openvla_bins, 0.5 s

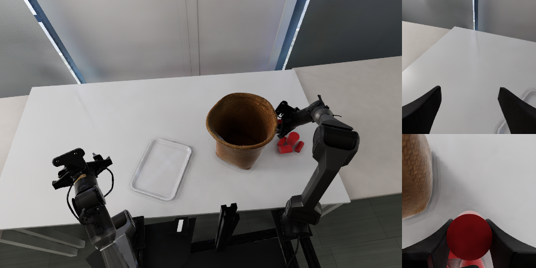R 340 -33 1075, -34 23 91, 57 -72 40, 45. L -376 88 770, -47 -34 81, 86 -40 33, 79. Camera 972, -2 -53 -85

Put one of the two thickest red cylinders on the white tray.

128 65 61 184 114 158 0 128 128 128 128 128 128 204
